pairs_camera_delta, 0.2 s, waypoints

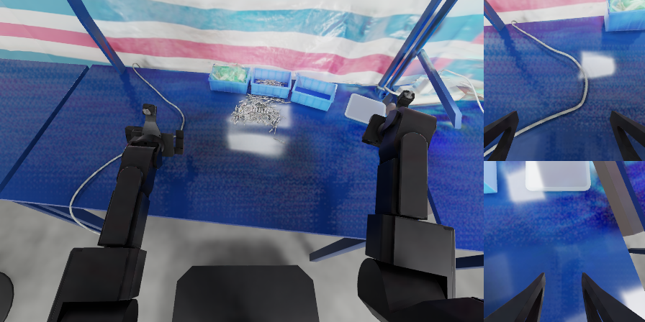R 369 -59 596, 19 7 98, 90 39 -21, 40. L -236 -85 634, -6 -48 88, 99 7 11, 99. Base. Camera 584, 1 -50 -86

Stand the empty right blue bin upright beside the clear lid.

R: position x=+0 y=+0 z=+0 grip=+1 | L: position x=+0 y=+0 z=+0 | base forward=+10 left=+1 turn_left=+0.3
